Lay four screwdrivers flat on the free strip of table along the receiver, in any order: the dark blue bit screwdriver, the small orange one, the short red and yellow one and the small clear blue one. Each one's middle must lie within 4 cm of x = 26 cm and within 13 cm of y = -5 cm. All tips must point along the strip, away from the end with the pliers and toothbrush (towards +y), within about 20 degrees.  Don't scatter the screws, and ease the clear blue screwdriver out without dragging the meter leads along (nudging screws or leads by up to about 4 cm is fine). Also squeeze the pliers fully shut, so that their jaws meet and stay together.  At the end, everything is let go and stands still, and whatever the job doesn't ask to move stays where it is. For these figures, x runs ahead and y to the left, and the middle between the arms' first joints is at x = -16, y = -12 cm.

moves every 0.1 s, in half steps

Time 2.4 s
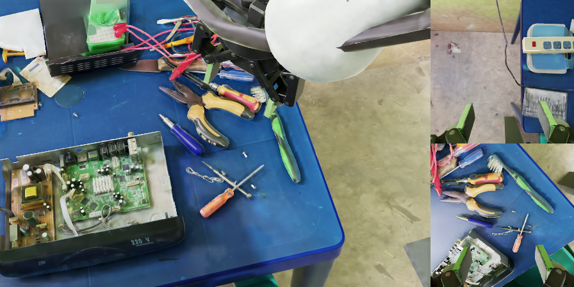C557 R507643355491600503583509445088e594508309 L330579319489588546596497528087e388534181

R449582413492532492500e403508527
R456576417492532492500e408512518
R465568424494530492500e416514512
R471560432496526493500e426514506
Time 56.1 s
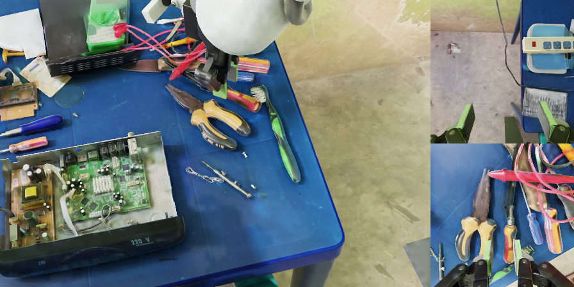C557 R504666382502600499546500589032e567518333 L330579319489588546596497528087e388534181

R515492514501512504500
R507494512501510502500
R503496511501508502500
R499500512501508502500
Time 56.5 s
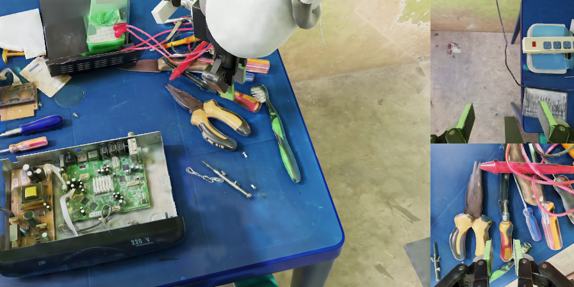C557 R506667382502600499549500587032e568518333 L330579319489588546596497528087e388534181

R499500512501506502500
R496500513501506502500
R494502515501506502500
R492500514
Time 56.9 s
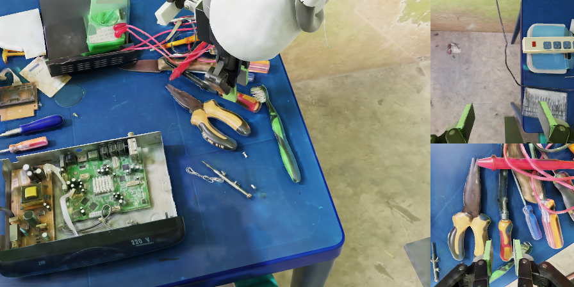C557 R507668382502600499549500587032e568518333 L330579319489588546596497528087e388534181

R489500516
R489498516
R489498516
R489498516
R489498516
